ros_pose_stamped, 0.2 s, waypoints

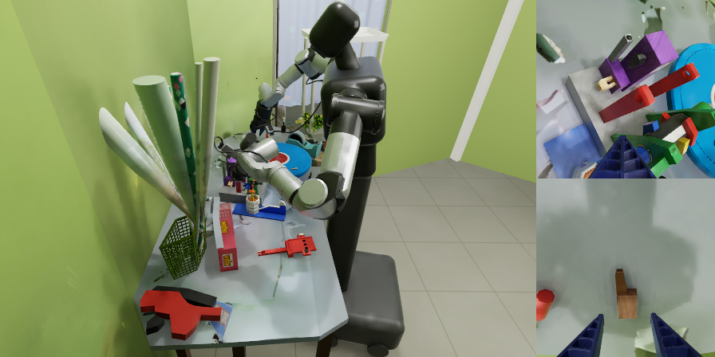R 452 -487 46, 20 -19 -96, 69 72 0, 40. L 379 109 188, 44 -62 -65, -44 -78 44, 0. Camera 58 1124 886, 17 -81 -57, -98 -20 0
right_pose: {position: {x: 0.4522, y: -0.4873, z: 0.0459}, orientation: {x: 0.368, y: 0.919, z: -0.053, w: 0.129}}
right_gripper: {position: 0.0400}
left_pose: {position: {x: 0.3790, y: 0.1092, z: 0.1883}, orientation: {x: 0.896, y: -0.150, z: 0.297, w: 0.294}}
left_gripper: {position: 0.0000}

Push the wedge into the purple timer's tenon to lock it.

right_pose: {position: {x: 0.4534, y: -0.4880, z: 0.0418}, orientation: {x: 0.369, y: 0.919, z: -0.053, w: 0.129}}
